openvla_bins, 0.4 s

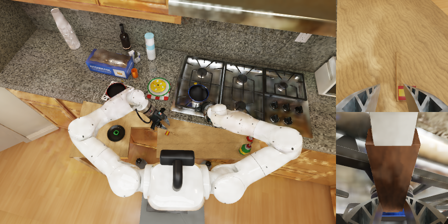R 223 -50 1220, -12 -21 97, -98 17 -8, 22. L -6 89 1153, 60 59 54, -46 81 -37, 27. Camera 1102, -1 -47 -88

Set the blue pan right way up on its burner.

128 129 130 128 128 128 0 126 131 128 122 127 129 77
